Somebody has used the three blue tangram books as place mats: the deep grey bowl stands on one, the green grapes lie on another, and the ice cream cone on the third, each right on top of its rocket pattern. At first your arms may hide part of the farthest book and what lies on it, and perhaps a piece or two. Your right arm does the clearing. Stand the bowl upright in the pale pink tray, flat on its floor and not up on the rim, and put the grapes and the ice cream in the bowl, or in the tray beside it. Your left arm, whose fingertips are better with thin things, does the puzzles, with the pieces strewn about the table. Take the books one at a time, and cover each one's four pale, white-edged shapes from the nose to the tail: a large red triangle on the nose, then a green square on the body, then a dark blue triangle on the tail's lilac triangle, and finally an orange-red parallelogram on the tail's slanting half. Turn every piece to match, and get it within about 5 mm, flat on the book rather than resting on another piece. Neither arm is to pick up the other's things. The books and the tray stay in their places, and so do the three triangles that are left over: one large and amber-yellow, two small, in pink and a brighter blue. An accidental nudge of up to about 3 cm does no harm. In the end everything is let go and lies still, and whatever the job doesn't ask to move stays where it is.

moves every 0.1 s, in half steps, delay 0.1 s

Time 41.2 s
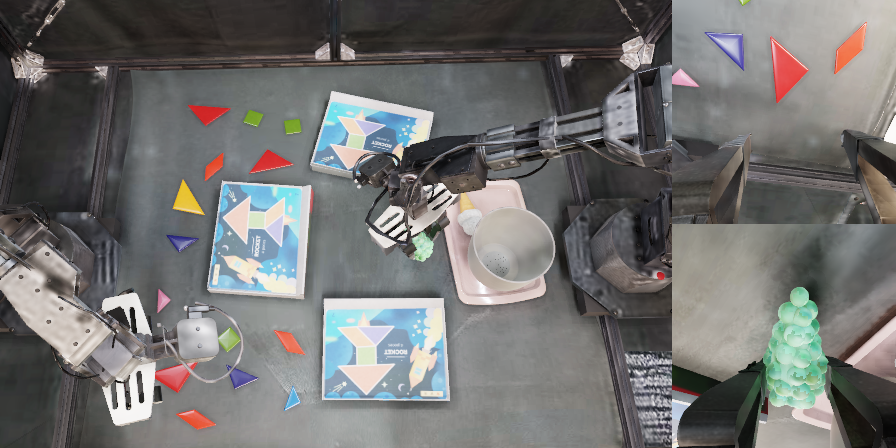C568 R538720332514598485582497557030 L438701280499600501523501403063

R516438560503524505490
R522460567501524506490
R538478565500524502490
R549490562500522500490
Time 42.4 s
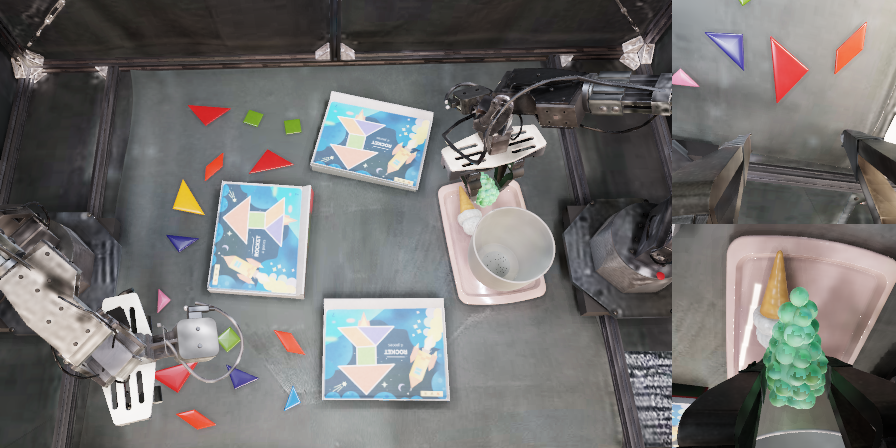C568 R565711351506598482597499525030 L438701280499600501523501403063

R553548498500524500490
R541552501500522498490
R523548501500514498490
R509544502500506500490
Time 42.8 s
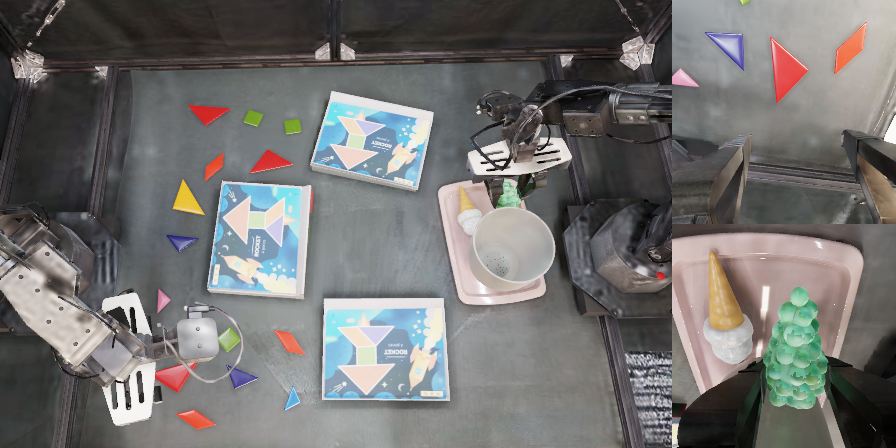C568 R575718350503598482599499513030 L438701280499600501523501403063

R504542499
R503536497
R505530495
R504526493
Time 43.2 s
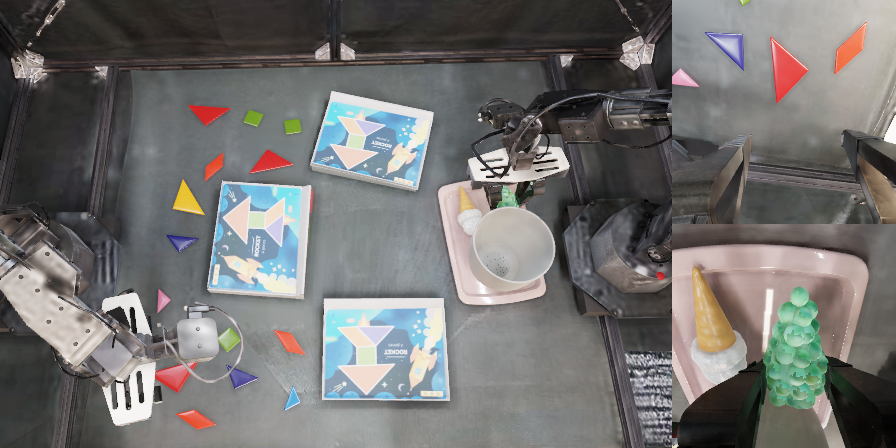C568 R575723350502598483599500512030 L438701280499600501523501403063

R502524491
R502524489
R504522489
R504520491
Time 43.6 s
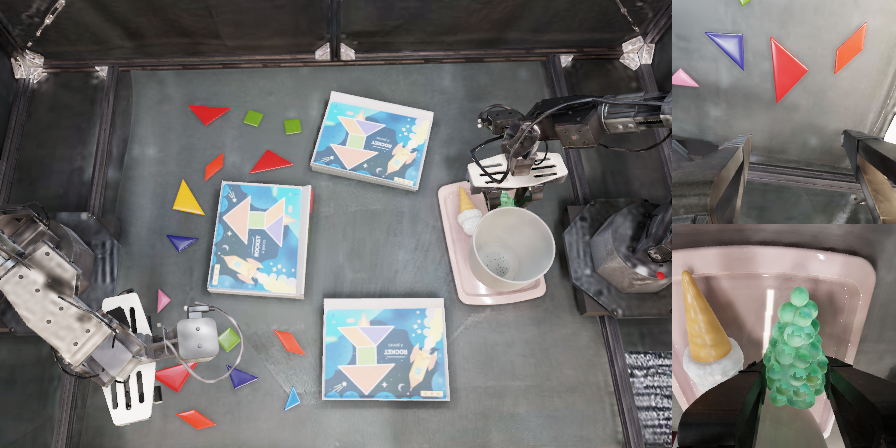C568 R575726349502598483599500512030 L438701280499600501523501403063

R503516493
R501512496
R503508495
R503508495
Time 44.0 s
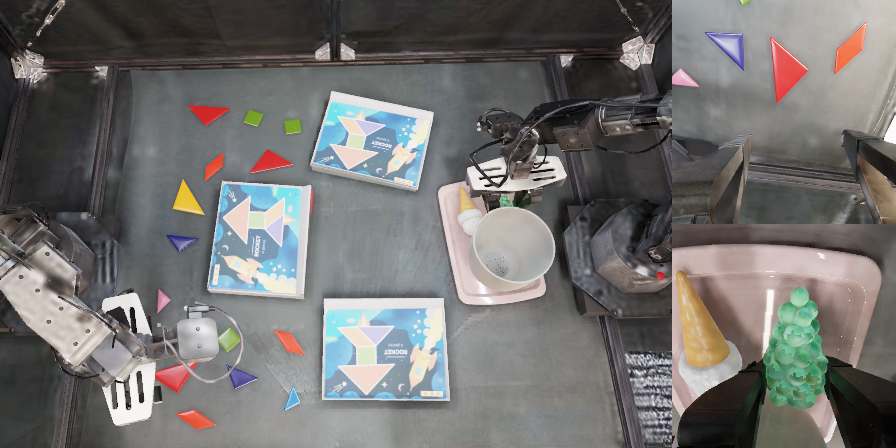C568 R575727349502598483599500512030 L438701280499600501523501403063

R501508496
R501506496
R501504498
hold
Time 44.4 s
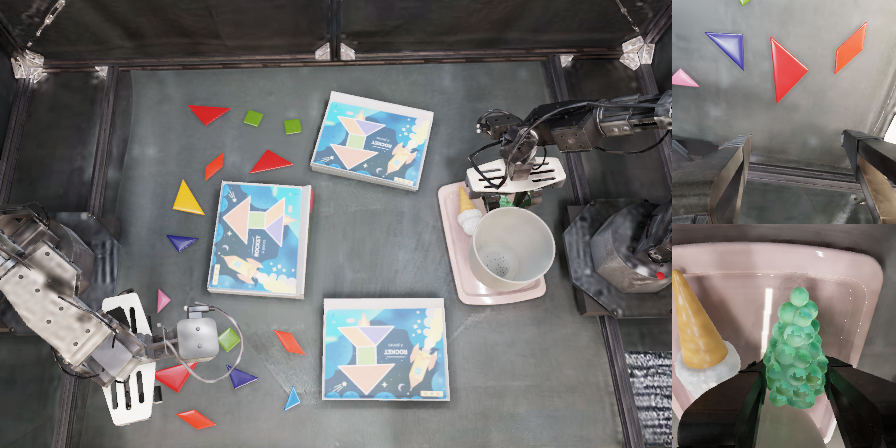C568 R575728348503598482599499512030 L438701280499600501523501403063

hold
hold
hold
hold
R500500500500502500517
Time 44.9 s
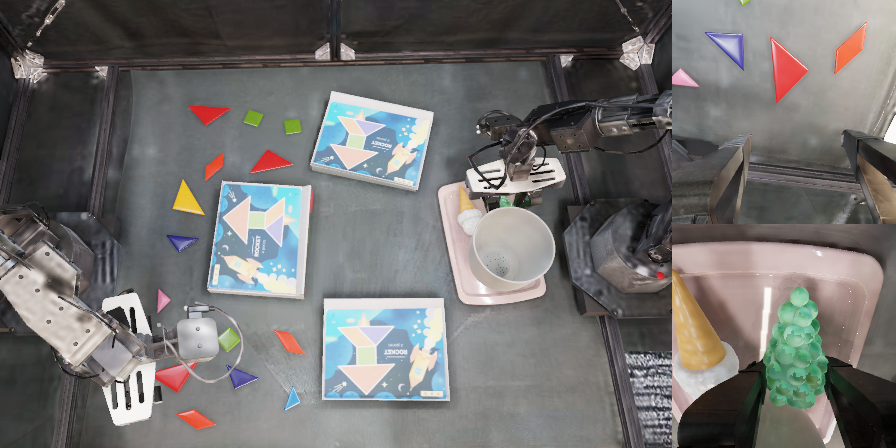C568 R576728348504598482599499512030 L438701280499600501523501403063

R500500500500502500517
R500500500500500500512
hold
hold
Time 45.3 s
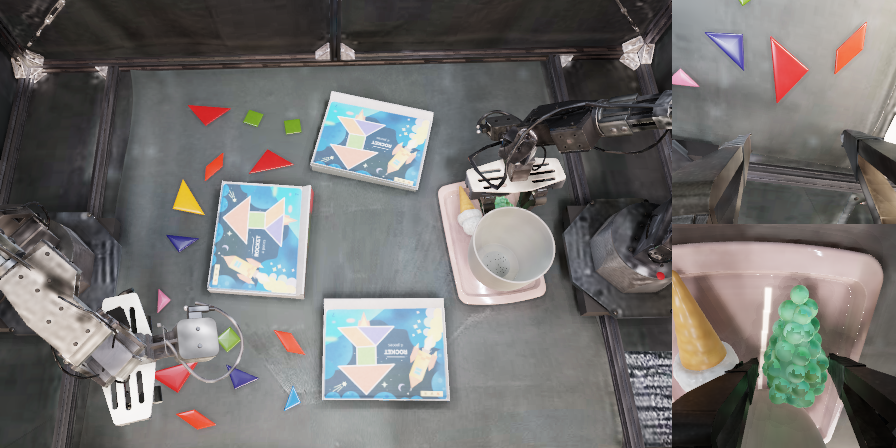C568 R576728348504598482599499512045 L438701280499600501523501403063

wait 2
R498480509 L500530502
R498458517 L501560504
R493440524 L499582506
R493454522 L499560506
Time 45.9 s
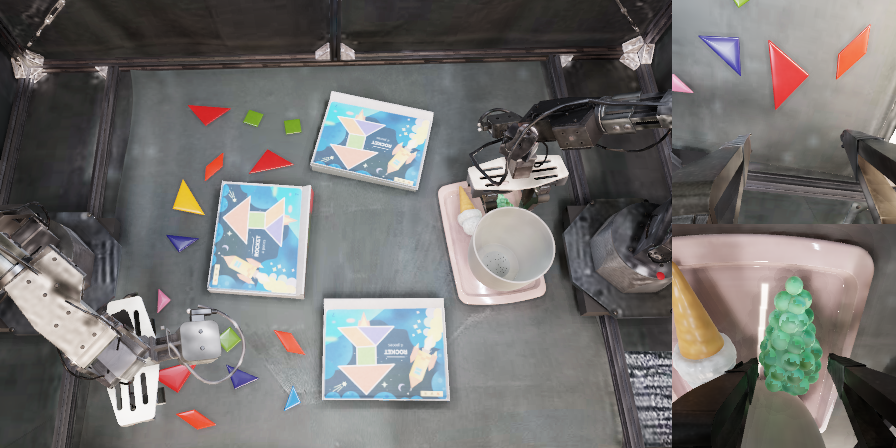C568 R576725348505598480599497512045 L439706280499600500523500403063

R492450518507500503500 L500562508
R493440514511500504500 L500572508502498500500
R491426512514500505500 L500584510
R492442508511500504500 L500564508
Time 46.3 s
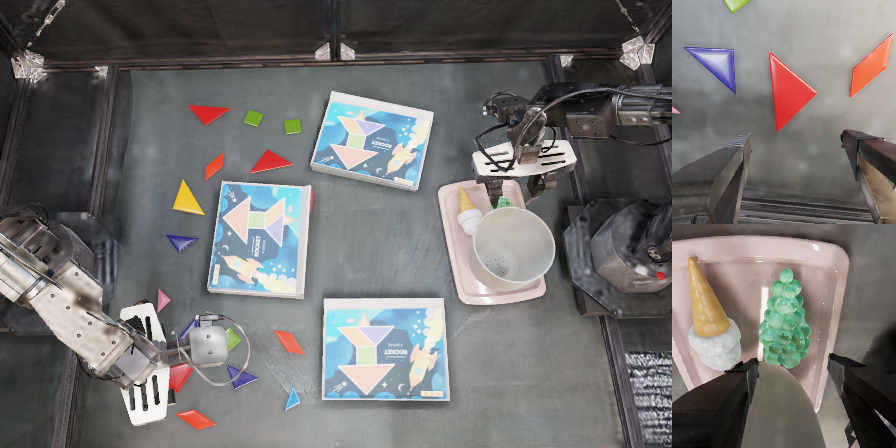C568 R576715350505599484599497511045 L439719281500600500523500403063

R494444518511500504500 L499536506
R495446524511500504500 L499514504
R496444526512500506500 L497506507
R495452524512500506500 L497506505
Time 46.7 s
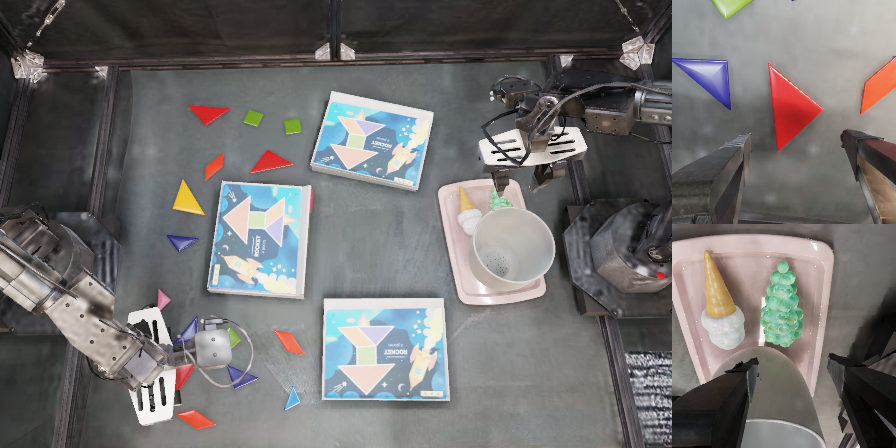C568 R576707352504599489599497513045 L439723281500600500523500403063

R495464522509502504500 L497504505
R497470521509502504500 L497504505
R497472523509502504500 L499504504
R497474523509502504500
